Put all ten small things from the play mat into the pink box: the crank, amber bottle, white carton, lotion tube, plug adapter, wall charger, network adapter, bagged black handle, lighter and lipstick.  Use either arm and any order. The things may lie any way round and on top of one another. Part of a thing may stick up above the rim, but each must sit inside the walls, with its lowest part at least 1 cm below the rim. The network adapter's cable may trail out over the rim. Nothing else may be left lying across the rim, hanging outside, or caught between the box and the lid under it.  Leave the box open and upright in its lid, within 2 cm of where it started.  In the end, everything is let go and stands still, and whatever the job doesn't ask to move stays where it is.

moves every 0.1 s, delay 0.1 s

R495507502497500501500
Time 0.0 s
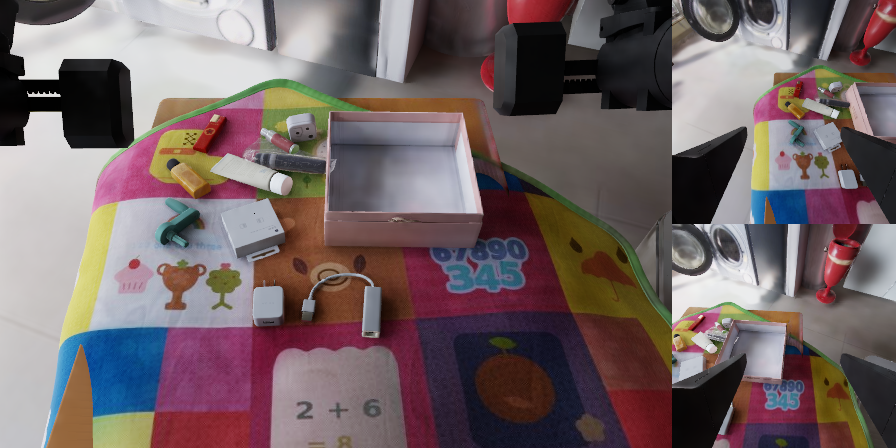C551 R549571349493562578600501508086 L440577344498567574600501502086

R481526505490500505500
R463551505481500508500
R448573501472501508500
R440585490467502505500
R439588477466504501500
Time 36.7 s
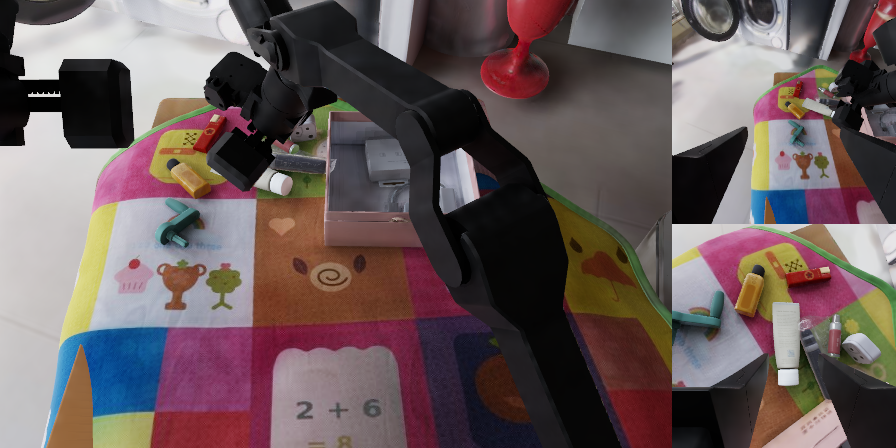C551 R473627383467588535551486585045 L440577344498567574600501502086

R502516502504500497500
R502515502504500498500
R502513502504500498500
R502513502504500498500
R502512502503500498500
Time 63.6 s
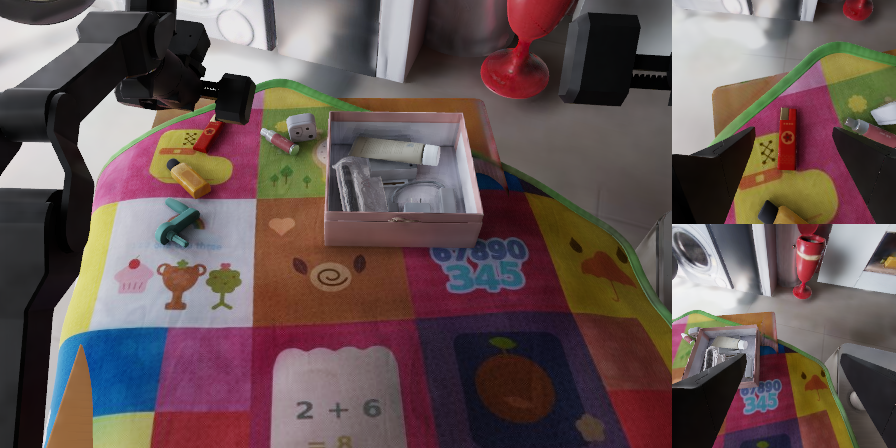C551 R565571349507562578600500491086 L452632412512581557597501477050

L498517501500502500495
L498515501499502500510
L499514501
L499513501498500500500
L500512500497500500500
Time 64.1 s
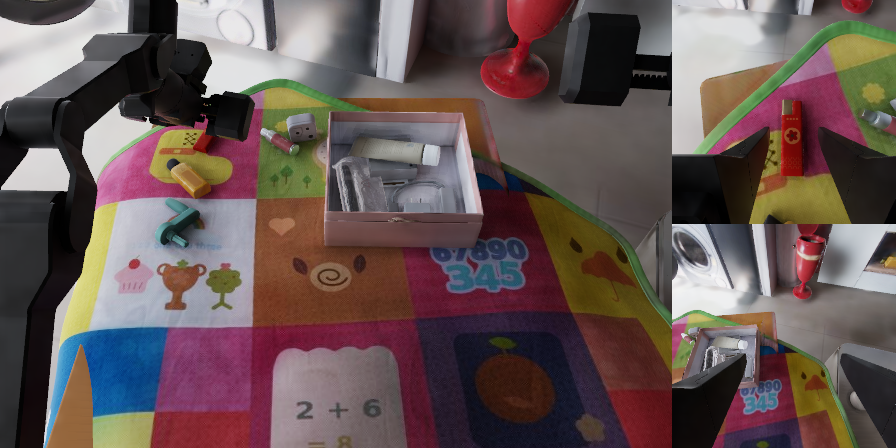C551 R565571349507562578600500491086 L451640413513582556597502475045

L500511499497500500500
L500509500
L500508500
L500505500500500500460
L500503499500500500460
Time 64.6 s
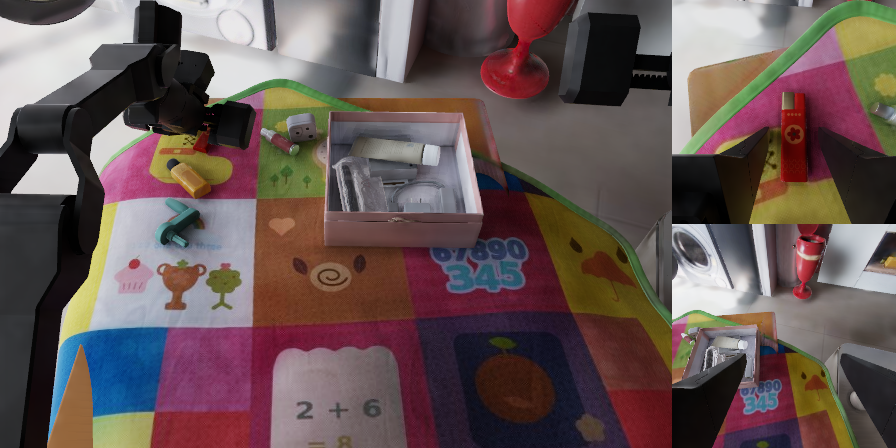C551 R565571349507562578600500491086 L451644412513583554597501475030

L500501500500500500470
L500501500500500500482
L500500500500500500483
L500501500499500500483
L500494500500500500490
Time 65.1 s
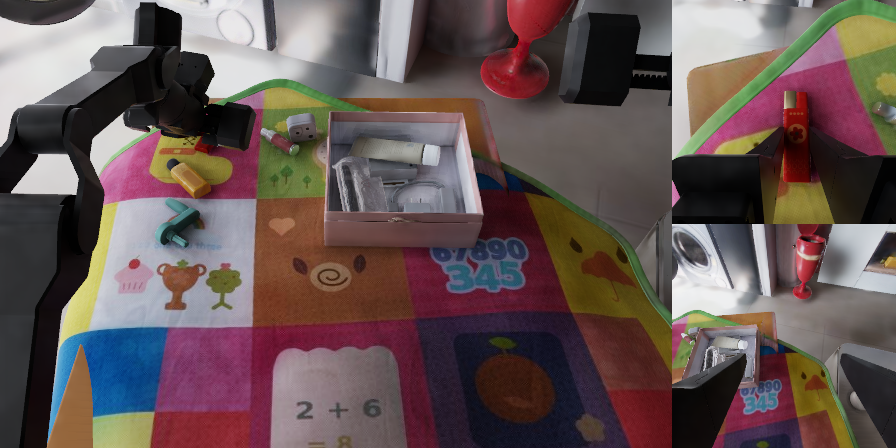C551 R565571349507562578600500491086 L451644412513583554597501475018

L500489499501500500490
L500485499503500500490
L500484500
L500487500
L500491500
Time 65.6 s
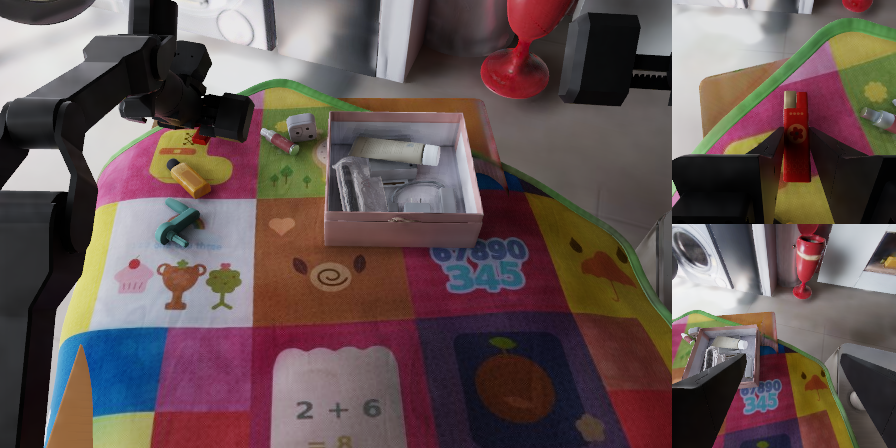C551 R565571349507562578600500491086 L451638412513582555597502475018

L500495501
L500497501
hold
hold
hold
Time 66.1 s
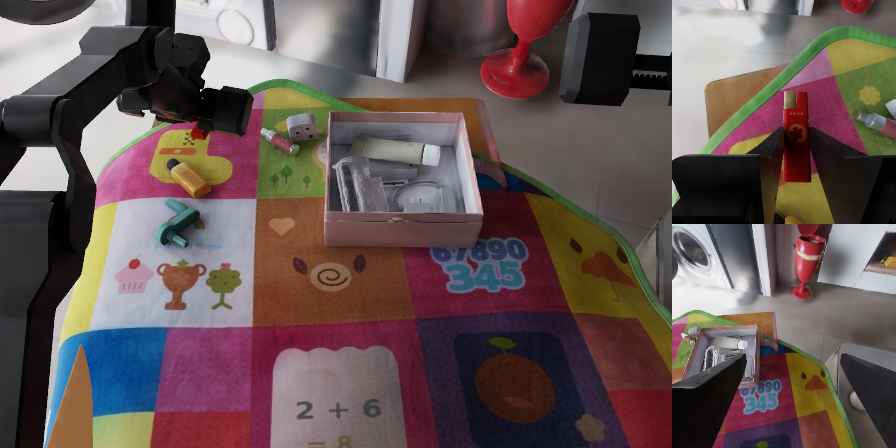C551 R565571349507562578600500491086 L451636412513582556597502475018

L511496498501502500490
L540488490500507501490
L576478478498515501490
L604468464497521502490
L613462450498524502490
L608462439498524502490
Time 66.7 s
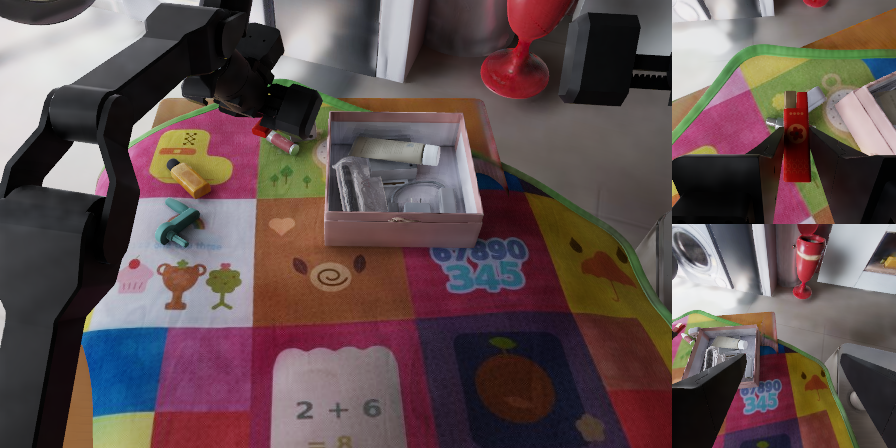C551 R565571349507562578600500491086 L489624399525584548587503450018

L594467434498523502490
L571473442498518502490
L541483462499511502490
L515493485500504501490
L501498498
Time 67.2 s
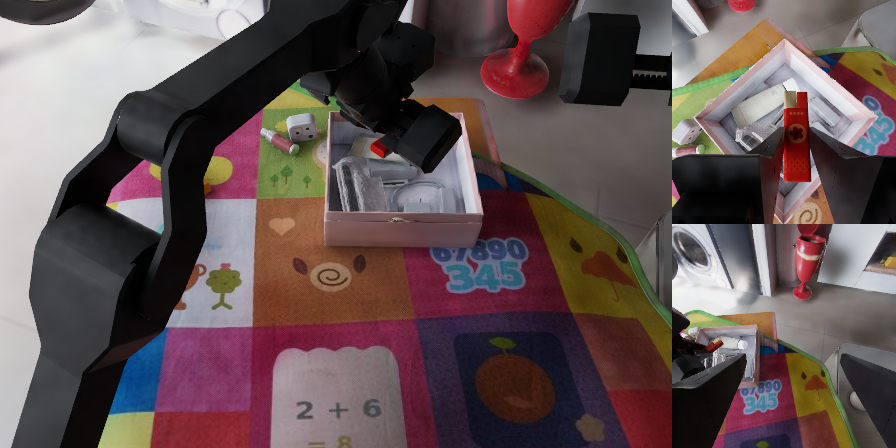C551 R565571349507562578600500491086 L520613376535586538570503429018

hold
hold
hold
hold
L500506500499500500490
L501512500498500501490
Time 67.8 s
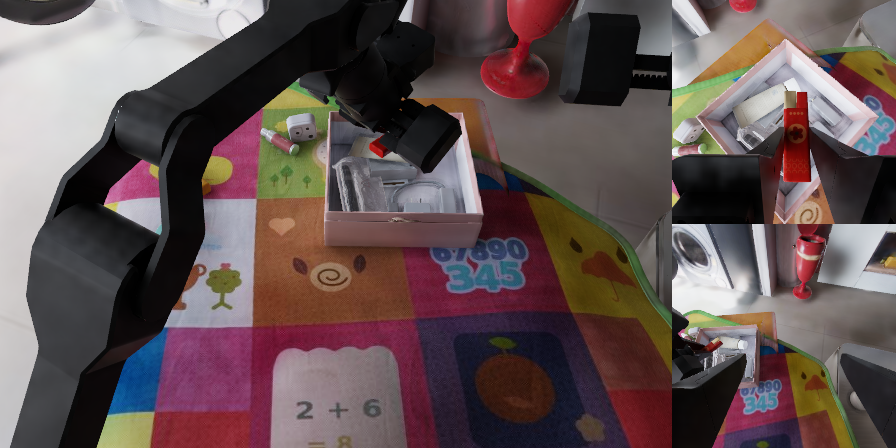C551 R565571349507562578600500491086 L519613376534586539571504429018

L501516500
L501516501498500501490
L501515501
L500514501498500501490
L500512500
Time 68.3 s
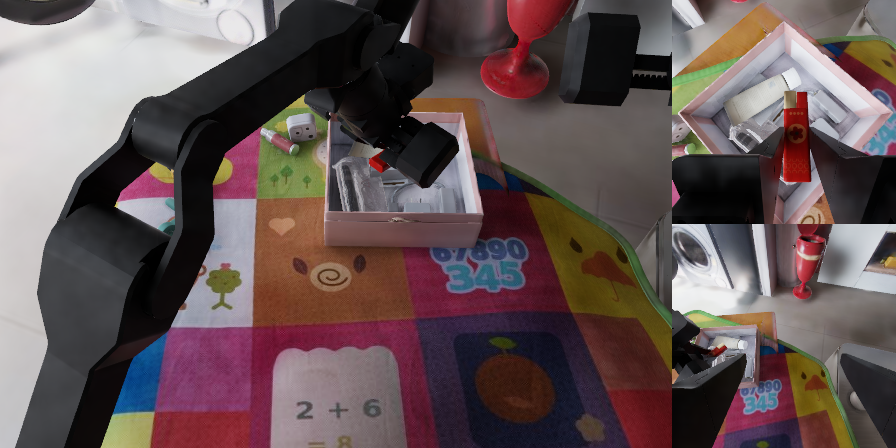C551 R565571349507562578600500491086 L520621376533587536570503429018

L500512500498500501490
L500514501498500502490
L500515501
L500515501498500501490
L500516501497500501490
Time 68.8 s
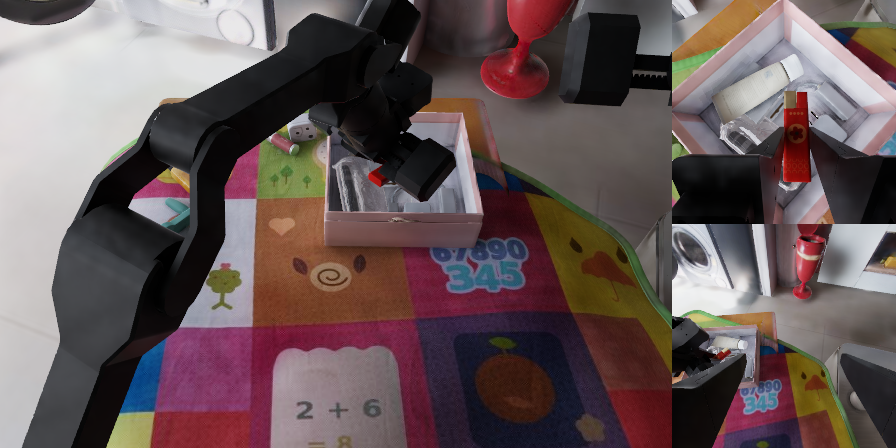C551 R565571349507562578600500491086 L520628376531589533570502429018

L500515501
L500511500499500501490
L500512500
L501513501
L500516501
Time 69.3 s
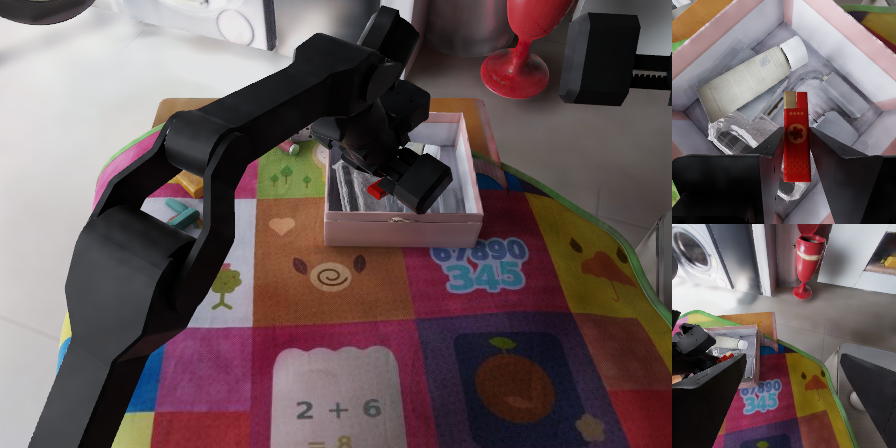C551 R565571349507562578600500491086 L520634376530590531570501429018

L500514500
L500509500
L500504500500500500517
L500502500500500500517
L500500500500500500516
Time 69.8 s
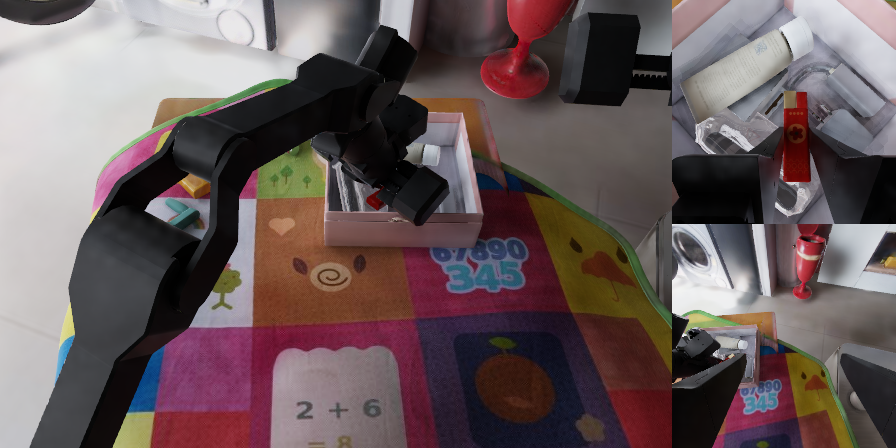C551 R565571349507562578600500491086 L520638376530590531570501429037

hold
hold
hold
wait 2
L500494500
L500488500
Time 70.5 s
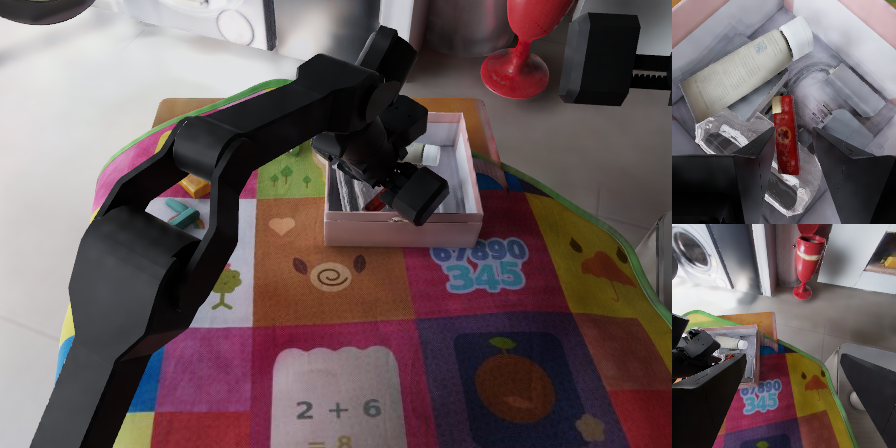C551 R565571349507562578600500491086 L520638376530590531570501429033

L500485500
L500486499
L499486499500500500540
L500485500501500499540
L500484500502500499538
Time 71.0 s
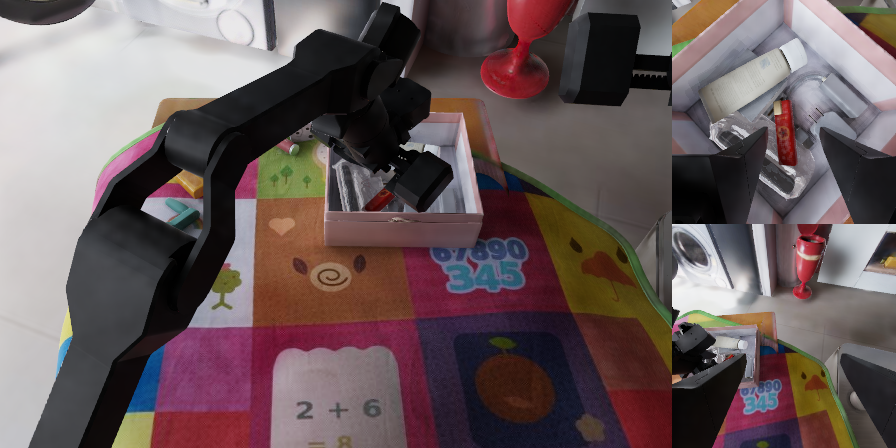C551 R565571349507562578600500491086 L520630376530590531570501429070

L500484500502500499517
L499485500
L500489500
L501492499
L500496500
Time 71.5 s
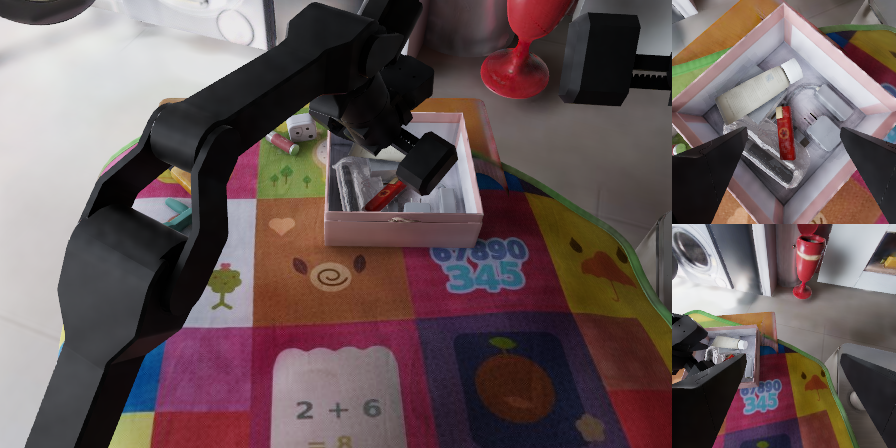C551 R565571349507562578600500491086 L520624376531589533570502429086

hold
hold
hold
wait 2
L490500511502499498500
L464502537506497493500
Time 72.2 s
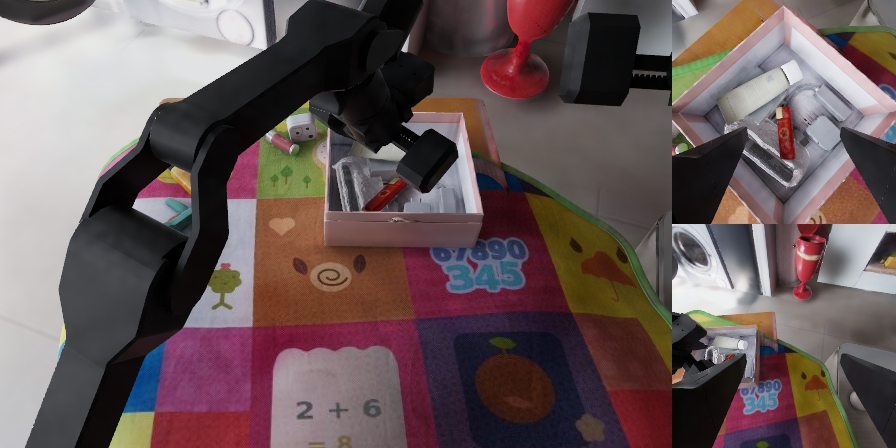C551 R565571349507562578600500491086 L519624377531589533570502429086

L431503564511496490500
L407501574514495489500
L406499563515495491500
L433499538511497495500
L472499515505500498500
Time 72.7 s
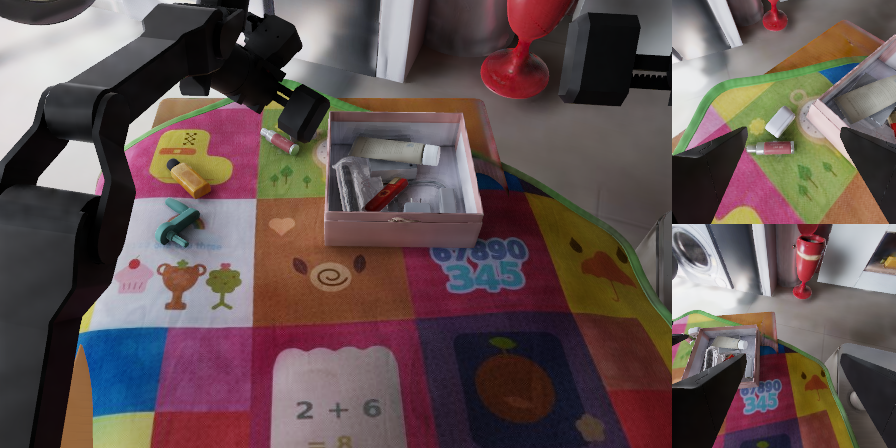C551 R565571349507562578600500491086 L479624407540574554577504436086

L497501502
L502500499
hold
hold
hold
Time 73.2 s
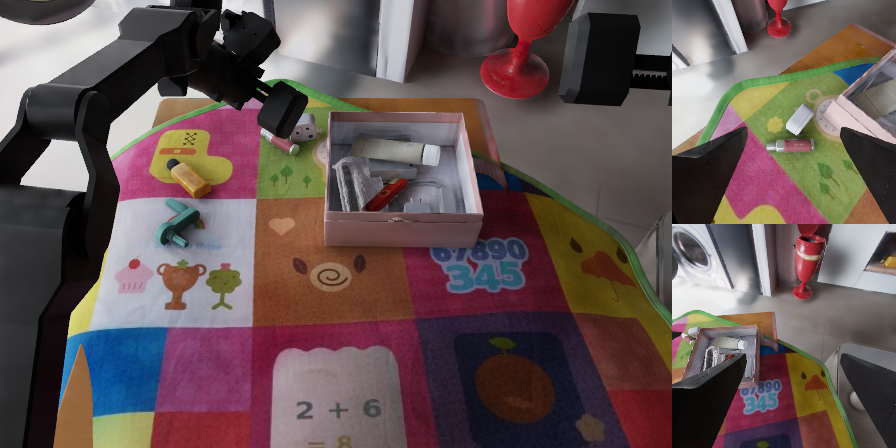C551 R565571349507562578600500491086 L479624407542573553576504435086

hold
L500506501499499500500
L500512501
L499515501498499501500
L499517500497499501500
L499512500
L499513500498499500500
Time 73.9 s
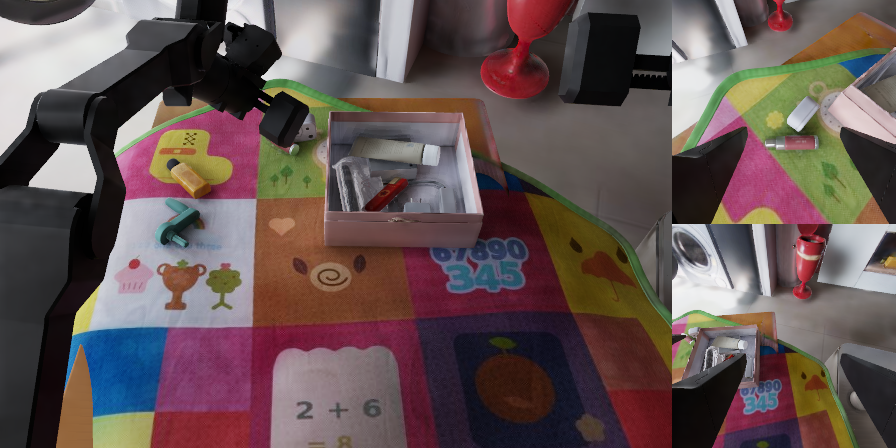C551 R565571349507562578600500491086 L479630407540575552577503436086

L499514501498499500500
L499517501498498501500
L499516501498498501500
L499512500
L500513500
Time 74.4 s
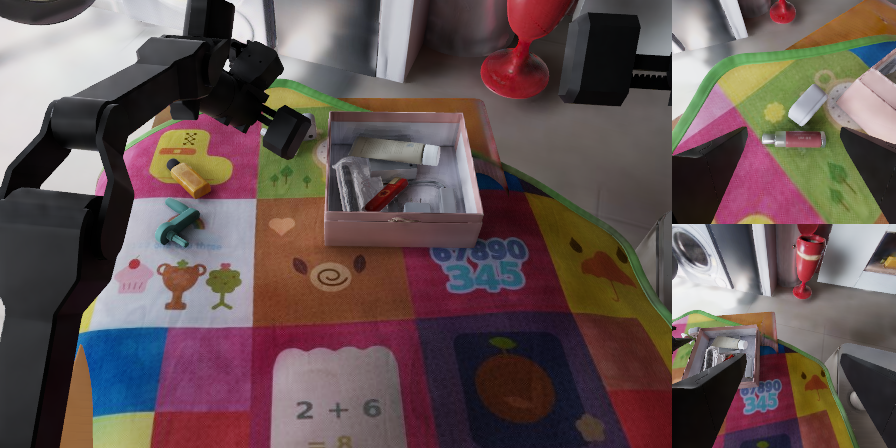C551 R565571349507562578600500491086 L479637407538577551578502438086

L500515500
L500516500
L500514500
L500510500
L500506500499500500460
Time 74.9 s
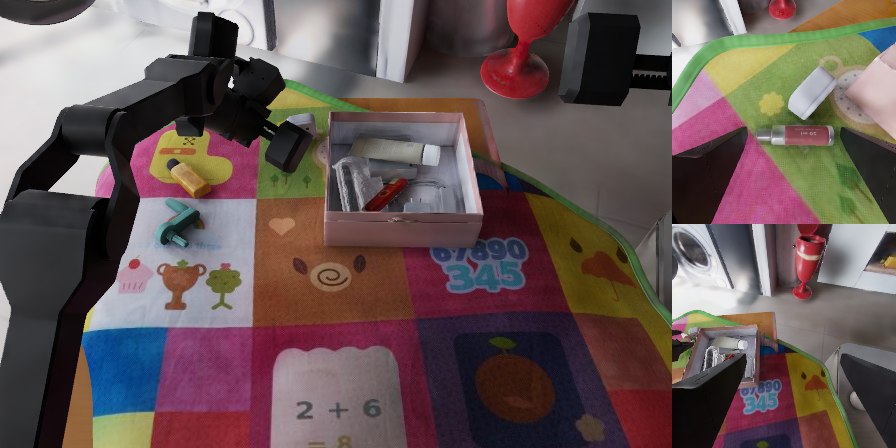C551 R565571349507562578600500491086 L479643408538577551578502438086

L500503500499500500460
L500500500500500500460
L500500500500500500460
L500501500500500500460
L499500500500500500460
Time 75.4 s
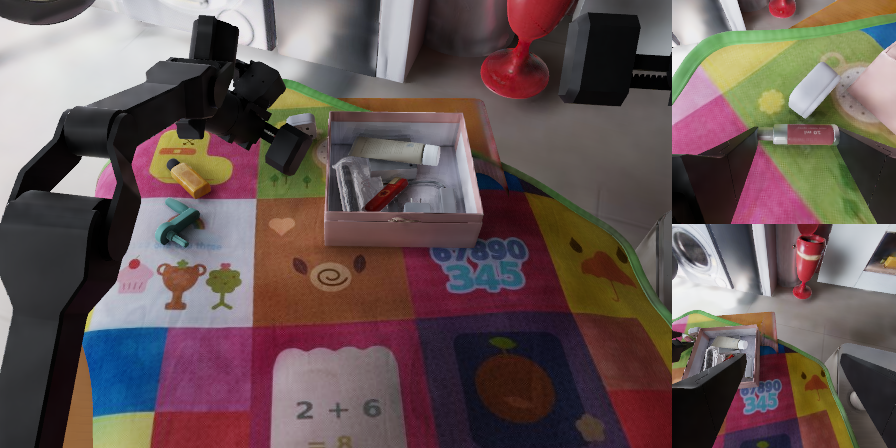C551 R565571349507562578600500491086 L479644408538577550578502438065

L500495499
L500488499501500499490
L500484500
L500484500
L500484500502500500490
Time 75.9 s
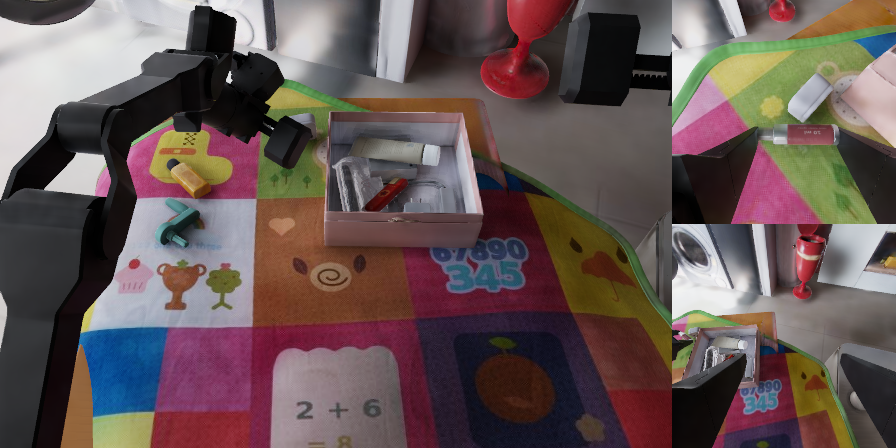C551 R565571349507562578600500491086 L479639407539577551578501438065

L500484500
L500486500
L499486500501500500490
L500485500502500500490
L501483500
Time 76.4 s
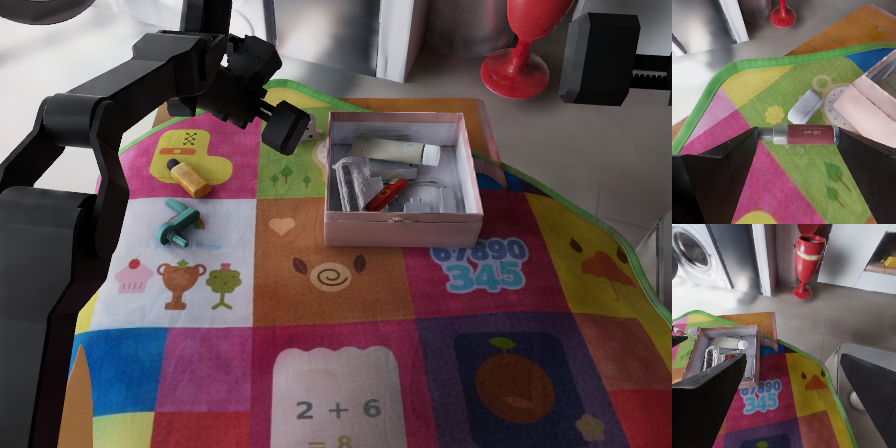C551 R565571349507562578600500491086 L479632408539575553578503438065

L500484500502500499490
L499484500
L500484500502500500490
L500486500
L500490500
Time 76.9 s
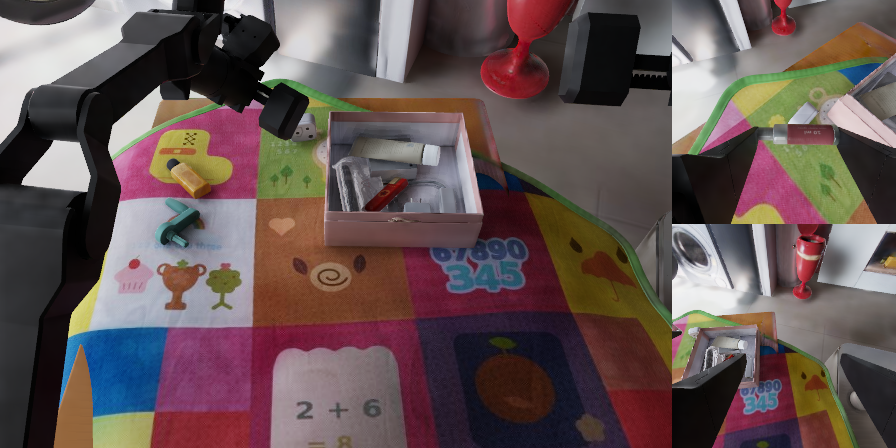C551 R565571349507562578600500491086 L478624408540574555579504438065

L500493500
L499498500
hold
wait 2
L509499498
L531500490497498500490
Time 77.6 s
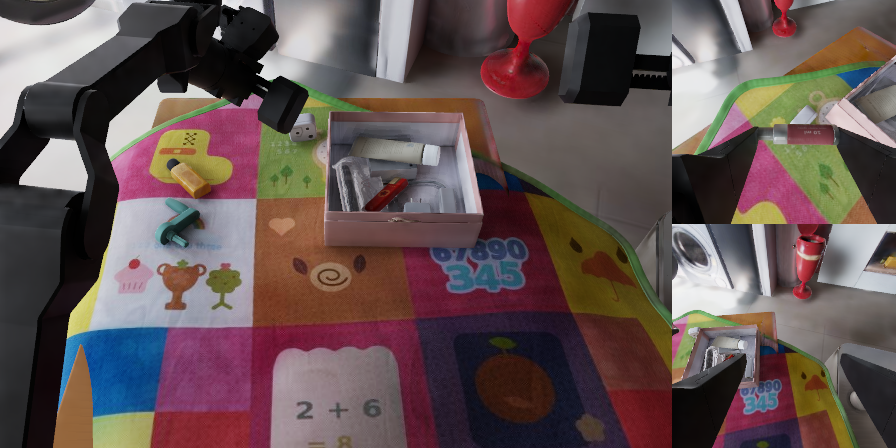C551 R565571349507562578600500491086 L479623408539574555579504438065

L559502479493496500490
L580502467491495501490
L587501457491494502490
L585500451493493503490
L575499450495494503490
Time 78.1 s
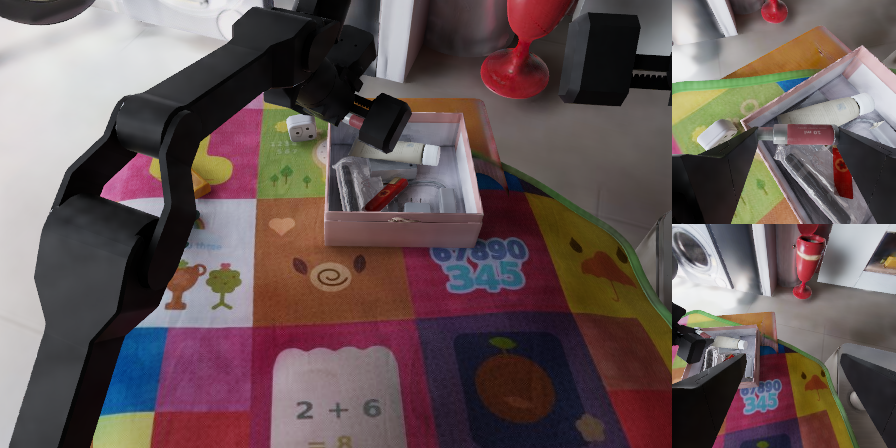C551 R565571349507562578600500491086 L517624390532582548583499445065

L557498457497495502490
L533498472498496501490
L512499489
hold
L498501501
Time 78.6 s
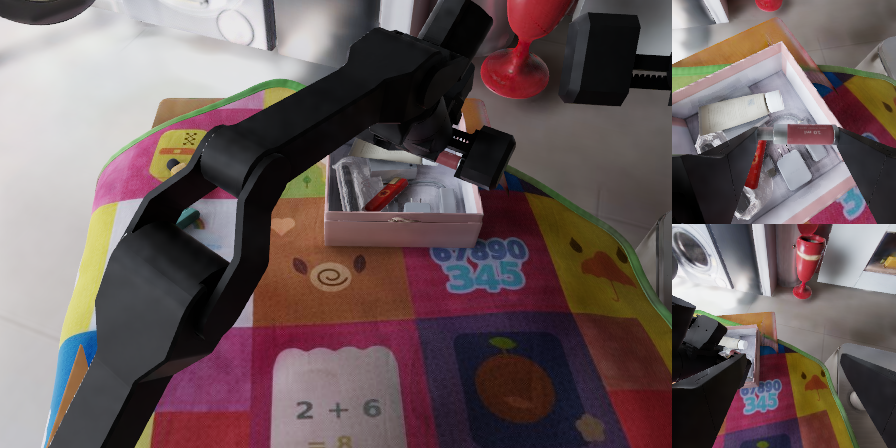C551 R565571349507562578600500491086 L532622378528583548586500449065

hold
hold
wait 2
L500506501
L500512501499500501490
L500515502
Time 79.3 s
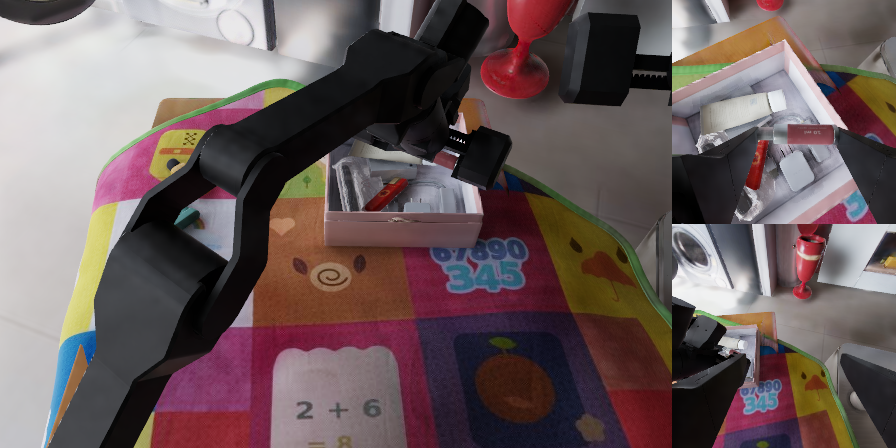C551 R565571349507562578600500491086 L532625378527584547586500449065

L499516502498499501490
L499515502498499501490
L499512502
L499512501
L500514501
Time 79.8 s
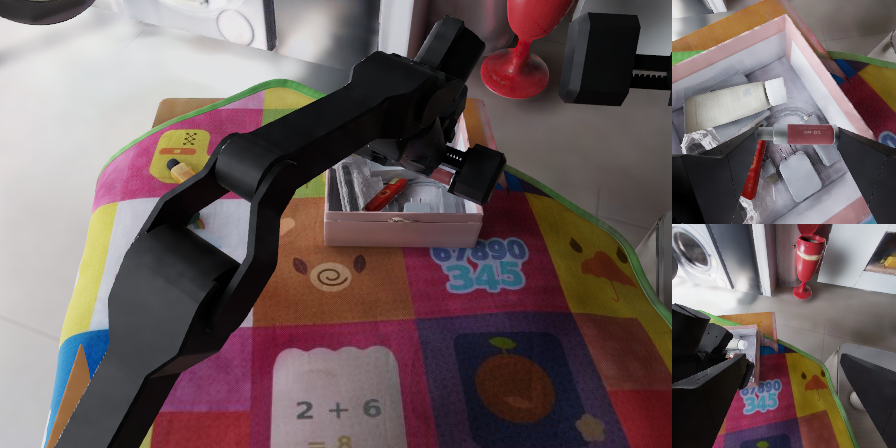C551 R565571349507562578600500491086 L532632379526585545586500450065

L500516501
L500511501
L499509501
L499505500500500501517
L500501500500500501517
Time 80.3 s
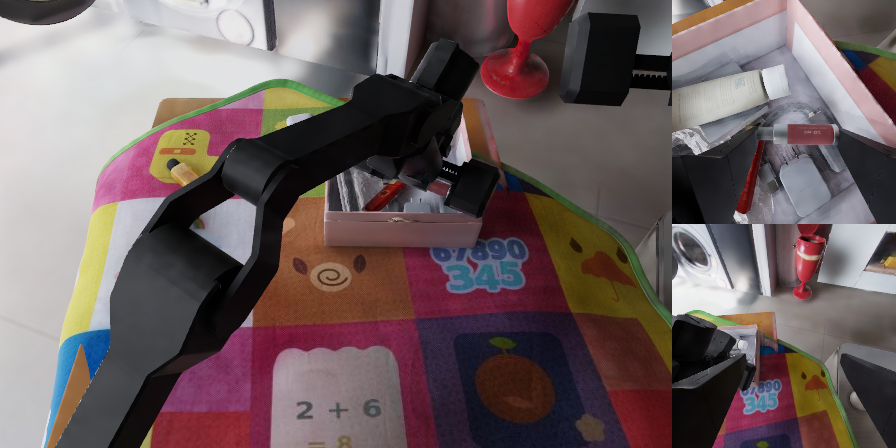C551 R565571349507562578600500491086 L532637379526585545586501450065

L500500501500500500516
hold
hold
hold
hold
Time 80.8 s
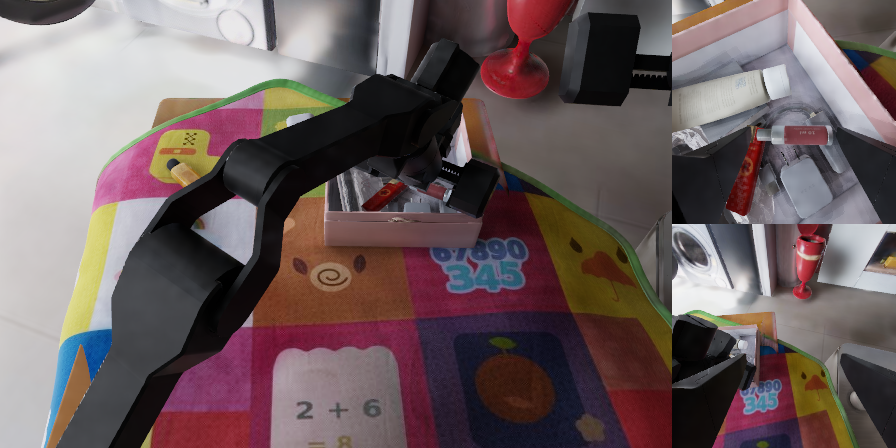C551 R565571349507562578600500491086 L532637379525585546587501450079

hold
L499494500
L500488499
L500484500
L500483500
L500491500
L500490500501500499483
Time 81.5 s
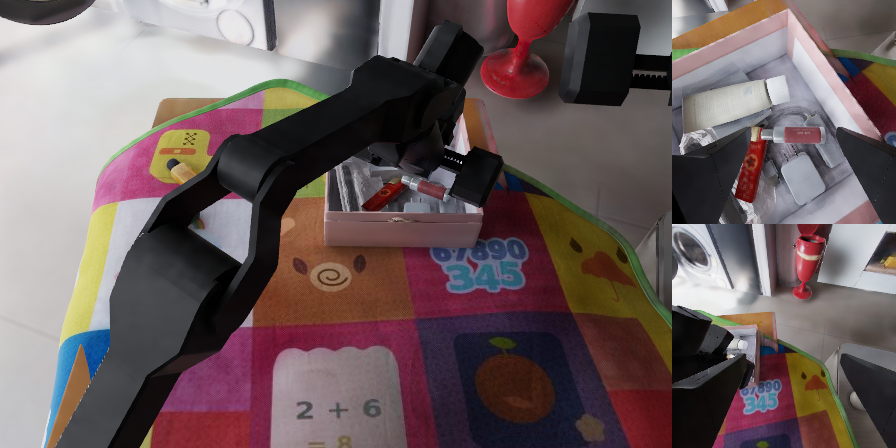C551 R565571349507562578600500491086 L532631379525585545587501450079

L500487500502500499483
L500484500502500498493
L500484499502500498508
L500485499502500498500
L500485500502500499500
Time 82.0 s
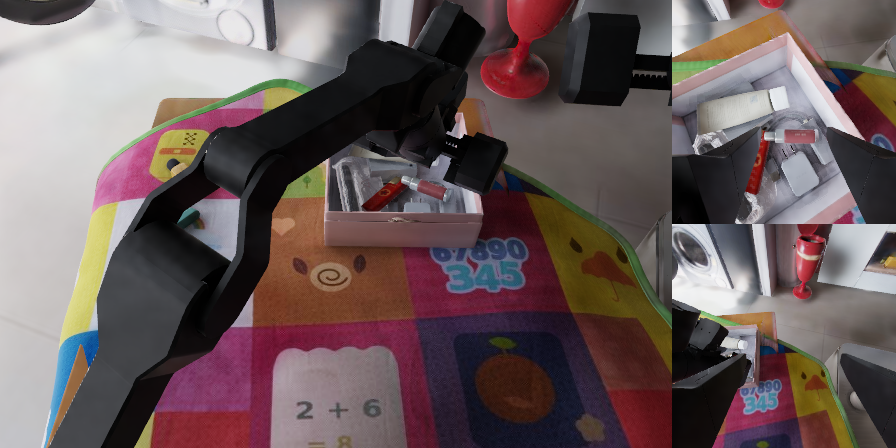C551 R565571349507562578600500491086 L532625379527583548587500450061

L500484500503500499500
L500487500
L500492500
L501495500
L501498500
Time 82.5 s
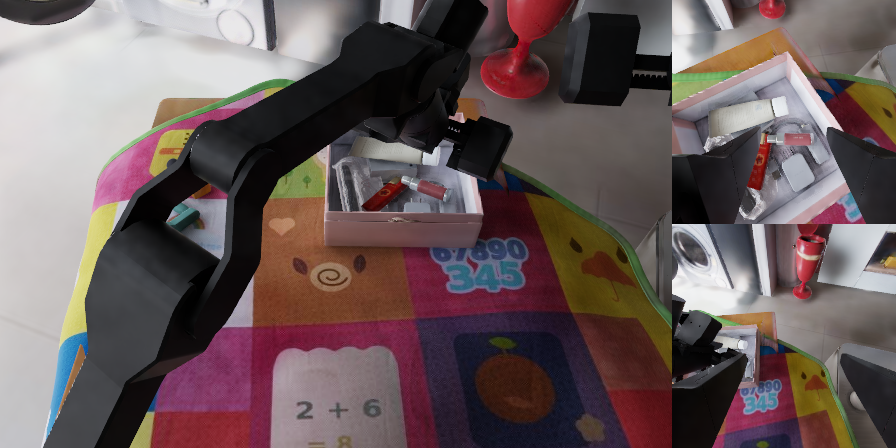C551 R565571349507562578600500491086 L532619379528582550587500450061

hold
hold
hold
L491502509500498497500
L469506532500494493500
L438509557500488488500
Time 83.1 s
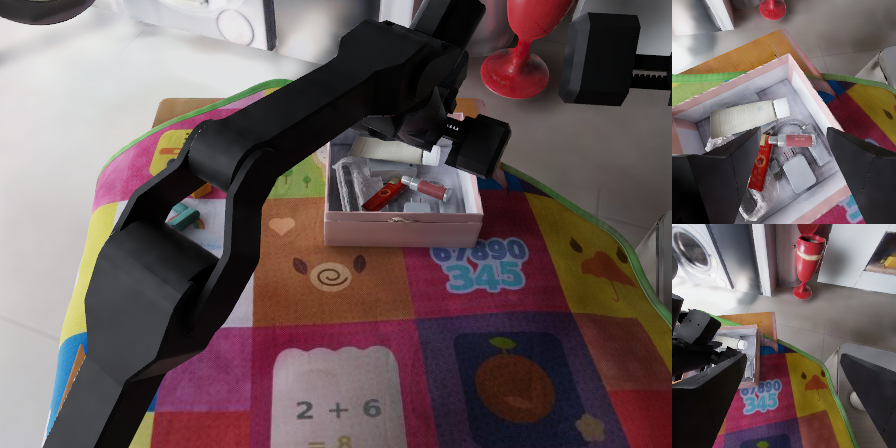C551 R565571349507562578600500491086 L528620384530581551588497453061

L412511570501484485500
L402511567503484485500
L410509552504487487500
L439506530502492491500
L476502511501497496500
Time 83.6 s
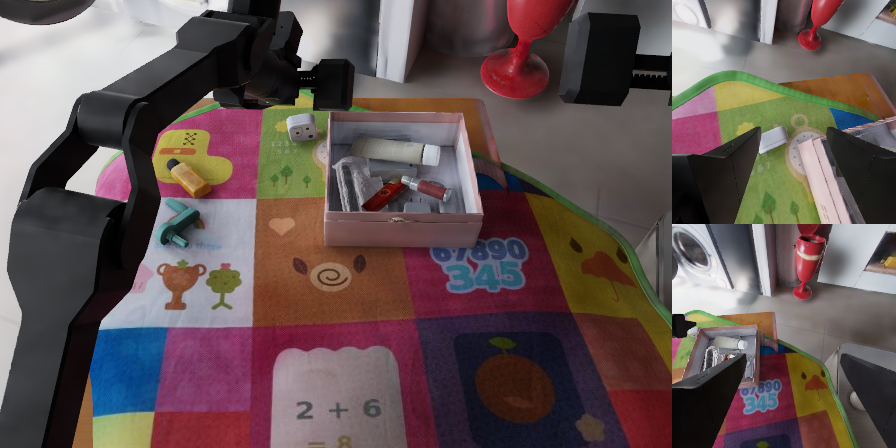C551 R565571349507562578600500491086 L484625413533571562594477475061

L498500501
L503500499
hold
hold
hold
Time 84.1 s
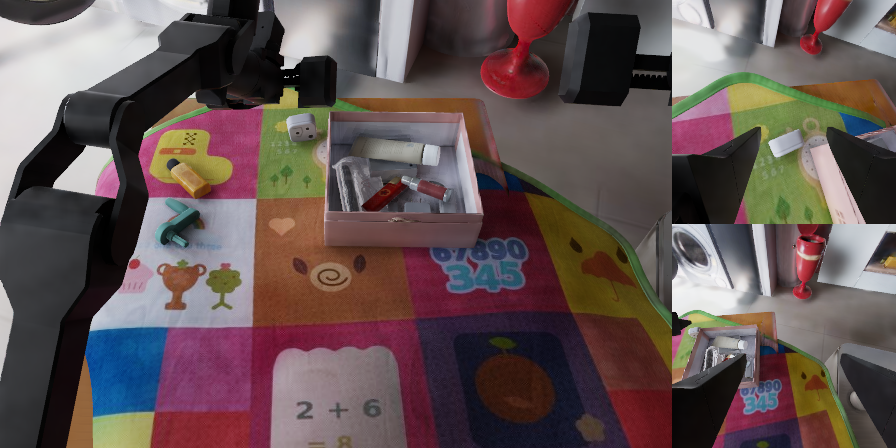C551 R565571349507562578600500491086 L485625413534571562594477475061

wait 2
L502505500499500500500
L503511499497500501500
L503515499496500501500
L504515499496500501500
L505514499497500501500
L504513499
L502513500
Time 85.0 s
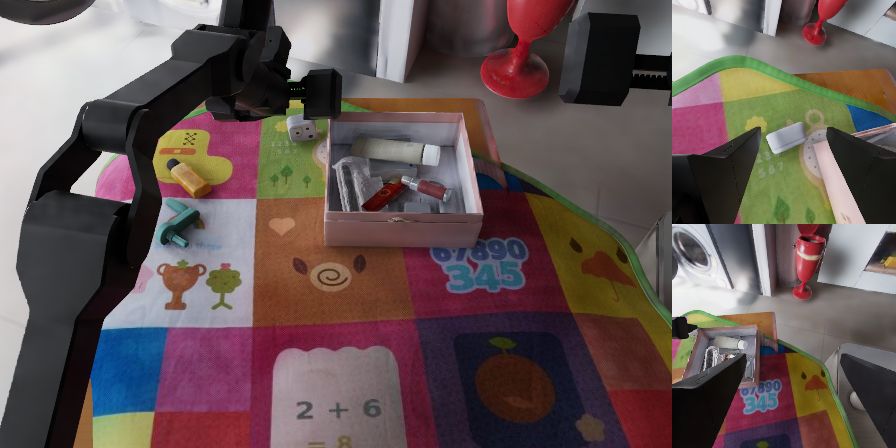C551 R565571349507562578600500491086 L487632412533575558594477477061

L501514500
L500516500
L500514500
L500510501
L500505500499500500460
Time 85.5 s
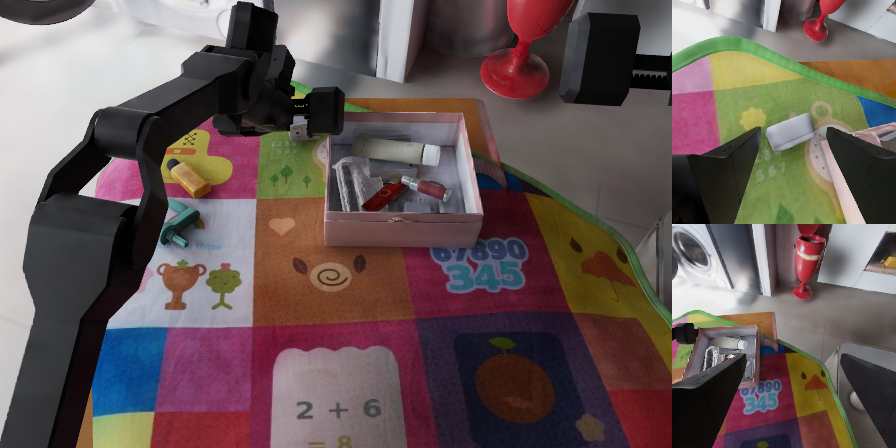C551 R565571349507562578600500491086 L487639412533575558594477476061

L500502500499500500460
L500500500500500500460
L500499501500500500460
L500500501500500500460
L500500500500500500460
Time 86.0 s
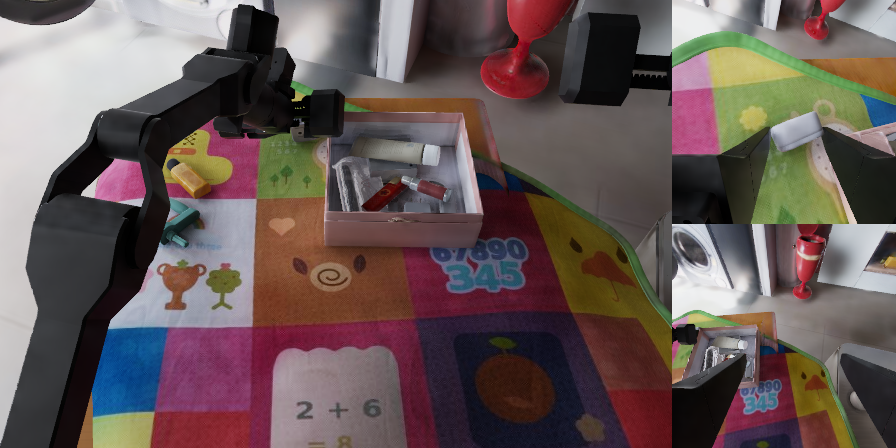C551 R565571349507562578600500491086 L487639412533575557594477477043

L500495500
L500487500501500500490
L500484500
L500484500502500499490
L500485499
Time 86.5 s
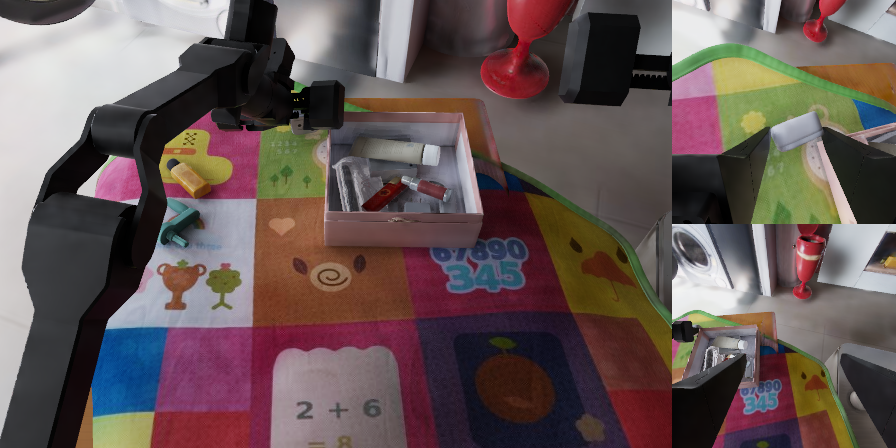C551 R565571349507562578600500491086 L487634412533575558594477476043

L500484500502500500490
L500484500
L500490500
L500491499501500499490
L500488500
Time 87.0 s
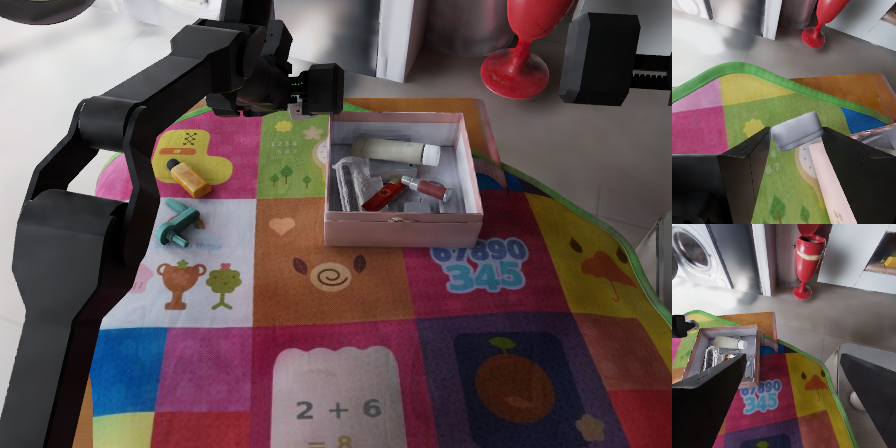C551 R565571349507562578600500491086 L487628412533573560594477476043

L500484500502500500490
L501483500
L500485500502500500490
L499485500
L499488500
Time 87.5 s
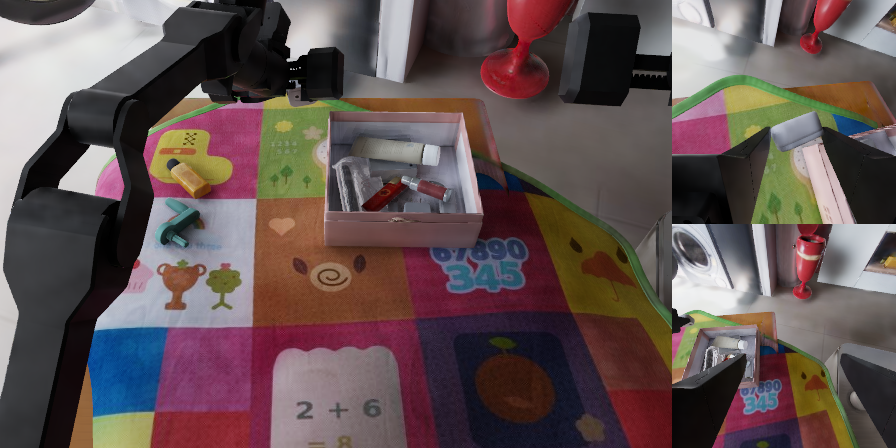C551 R565571349507562578600500491086 L487621412533571562594477476043

L500492499
L500495500
L500497500
hold
hold
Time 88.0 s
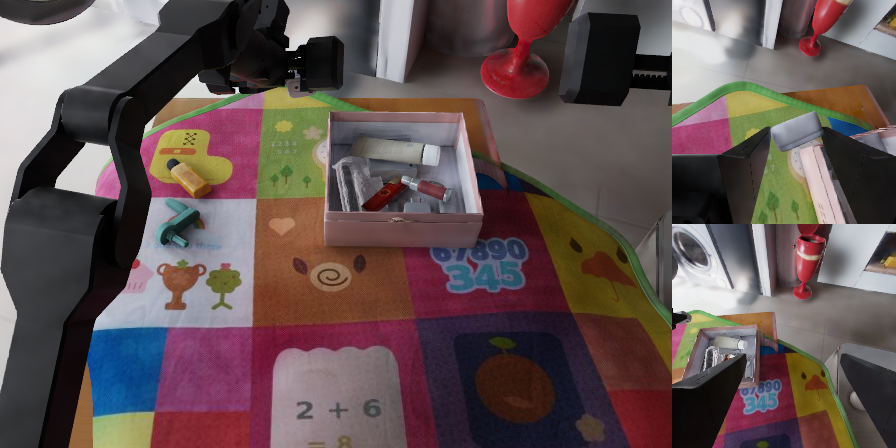C551 R565571349507562578600500491086 L487618412533571562594477476043

hold
L504500497501502501490
L514501489503507506490
L526502478504514512490
L536502468506519517490
L538502461507522519490
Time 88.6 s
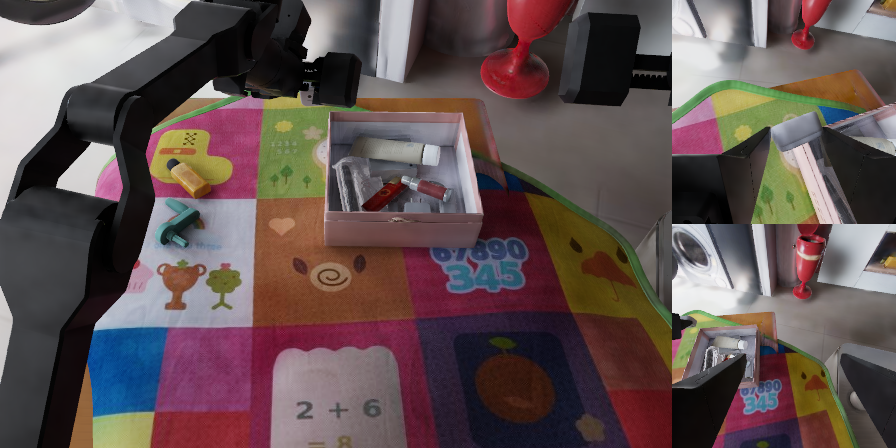C551 R565571349507562578600500491086 L496619404534573559591491459043

L537504458508524520490
L531505459507522518490
L523505466506518514490
L512502479504511509490
L505500492502504504490
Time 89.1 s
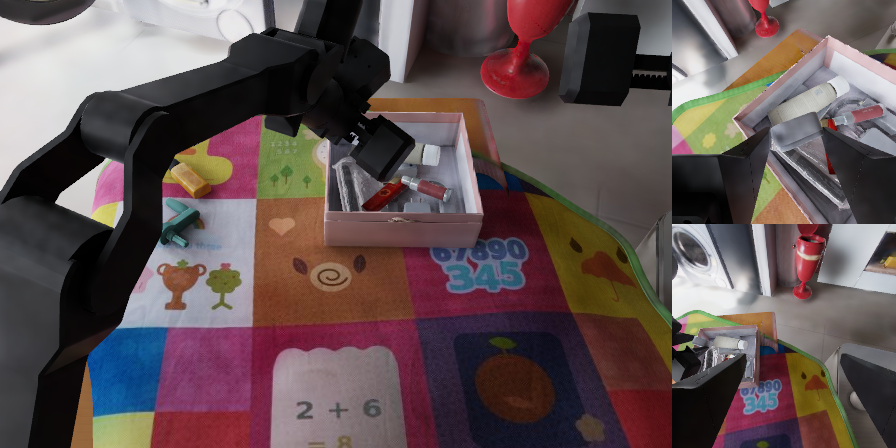C551 R565571349507562578600500491086 L510621385535576555569519431043

hold
hold
hold
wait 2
L500505500
L500511500
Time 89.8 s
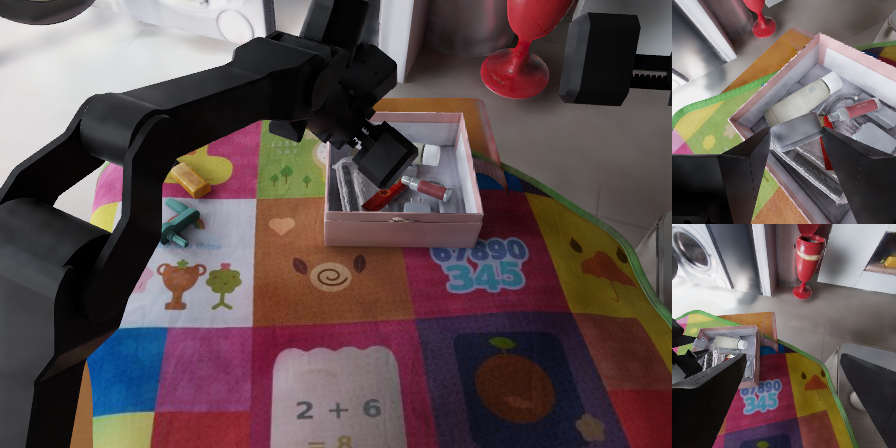C551 R565571349507562578600500491086 L510621385534575556569520431043

L500516500
L499518500
L499517500
L500517500
L500510501
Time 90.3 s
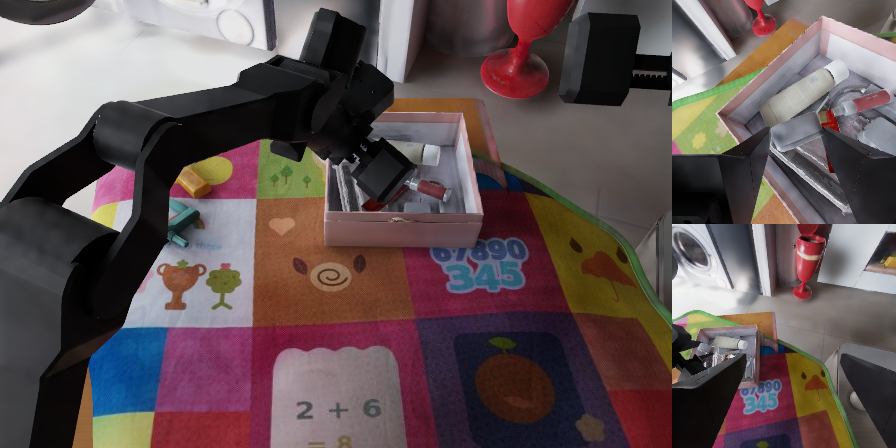C551 R565571349507562578600500491086 L510628385534575556570520431043

L500508500
L500507500
L499506500499500500514
L500503499499501500513
L501502499500501501513
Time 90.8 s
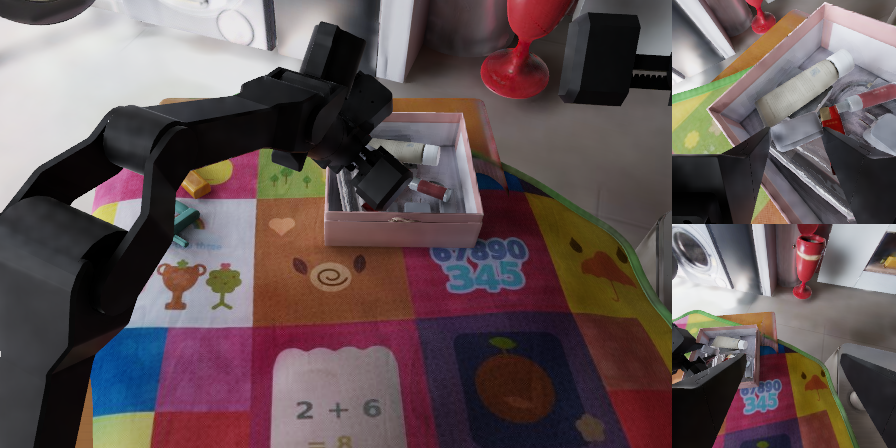C551 R565571349507562578600500491086 L510631385534576556570519431055

hold
hold
hold
hold
hold
